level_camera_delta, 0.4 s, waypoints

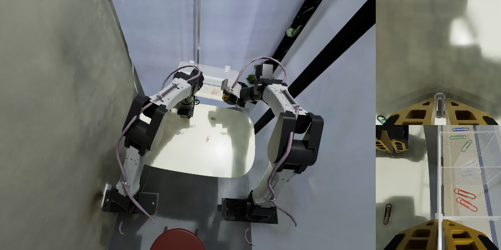R 168 724 428, -68 68 28, 22 -18 96, 2. L 1 806 387, 0 100 -2, 13 2 99, 7. Camera 817, 1 92 38, 100 -1 0

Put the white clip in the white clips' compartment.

R500500500500500500498 L501447501508503492495
